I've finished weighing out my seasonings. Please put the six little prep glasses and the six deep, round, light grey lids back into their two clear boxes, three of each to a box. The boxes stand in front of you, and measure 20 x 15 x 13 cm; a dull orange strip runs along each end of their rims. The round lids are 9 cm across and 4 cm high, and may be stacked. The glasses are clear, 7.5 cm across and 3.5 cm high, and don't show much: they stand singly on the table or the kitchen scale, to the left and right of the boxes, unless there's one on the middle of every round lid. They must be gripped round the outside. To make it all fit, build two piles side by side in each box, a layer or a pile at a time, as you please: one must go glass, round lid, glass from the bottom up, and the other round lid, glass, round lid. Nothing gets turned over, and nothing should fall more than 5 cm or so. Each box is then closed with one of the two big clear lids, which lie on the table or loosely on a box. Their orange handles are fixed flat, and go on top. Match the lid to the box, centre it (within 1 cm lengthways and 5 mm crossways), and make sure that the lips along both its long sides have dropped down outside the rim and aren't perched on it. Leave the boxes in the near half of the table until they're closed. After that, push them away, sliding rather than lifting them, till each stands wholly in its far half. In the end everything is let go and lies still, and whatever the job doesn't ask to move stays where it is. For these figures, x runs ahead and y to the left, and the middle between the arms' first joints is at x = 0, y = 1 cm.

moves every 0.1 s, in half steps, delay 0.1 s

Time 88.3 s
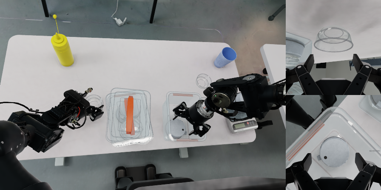C567 R574688291482596481429501571087e613573287 L483701320544570556580498440087e446599258

R528436524500534500500
R545466539500532500500
R545486537500526500500
R545494541502526500500
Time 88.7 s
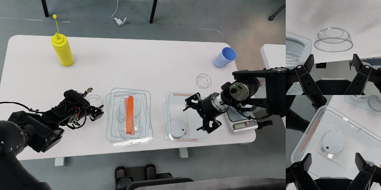C567 R579677296478596485447501585087e622563284 L483701320544570556580498440087e446599258

R553500544502530500500e521494493
R549502538500526500500e512496495
R549504542500524500500
R551508546500528500500
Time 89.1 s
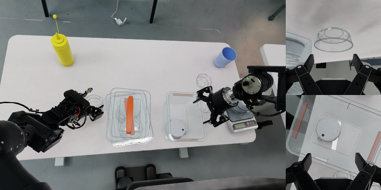C567 R589677304475596490464500593087e627563283 L483701320544570556580498440087e446599258

R547512538500526498500
R546518535500526500500
R551524538500530500500
R548524532500528500500
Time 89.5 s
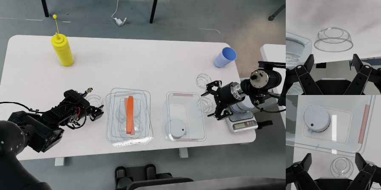C567 R598679313474596495483500598087e632566283 L483701320544570556580498440087e446599258

R542532529500526500500
R542544533500530500500e503540510
R536542527498526498500e501538508
R525544518498520498500
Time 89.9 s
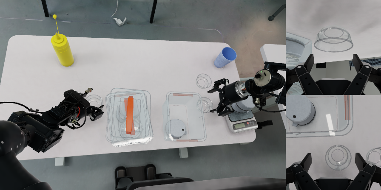C567 R607686319473596501503500600087e635573284 L483701320544570556580498440087e446599258

R515546513500522500500
R513546509500520500500
R508536507500514500500
R504522504500510500500
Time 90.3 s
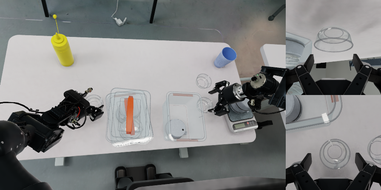C567 R611695322474596504517500599087e635580285 L483701320544570556580498440087e446599258

R502518502500508500500
R500518502500506500500
R498518500500506500500
R498516500500506500500
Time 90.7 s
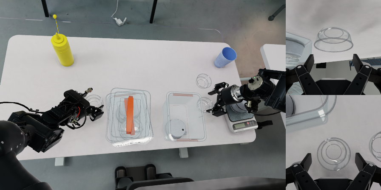C567 R612699323474597506523500597087e635584285 L483701320544570556580498440087e446599258

R500516500500506502500
R500516502500506502500
R498514502
R496508502
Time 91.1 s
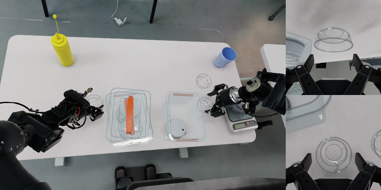C567 R612702323474596507527500596087e635586285 L483701320544570556580498440087e446599258

hold
hold
hold
R498510502
R498524502
